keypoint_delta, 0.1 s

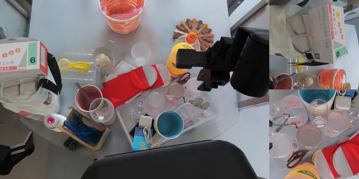R 216 720 194, -11 99 -11, 5 11 99, 25. L -326 641 46, 9 60 80, 99 0 -11, 107. Camera 898, 0 97 23, 100 0 0

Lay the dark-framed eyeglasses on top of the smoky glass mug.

R488500504519500495512502486
